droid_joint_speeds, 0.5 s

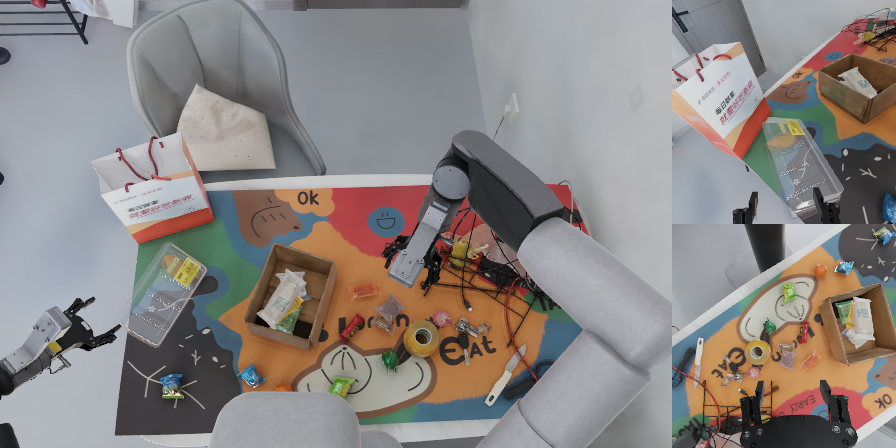R joints 136 33 -148 -87 55 -34 80, 372 -184 303, -28 20 -94, 56 83 0, 70. L joints 33 40 -43 -101 -10 5 -70, 348 427 164, 65 -47 -60, -71 -66 -25, 70. Camera 47 -30 1237, 42 -2 -91, -4 -100 1

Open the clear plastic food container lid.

[0.00, 0.00, 0.00, 0.00, 0.00, 0.00, 0.00, 0.00, -0.37, 0.68, 0.46, 0.54, 0.05, -0.58, -0.02, 0.00]
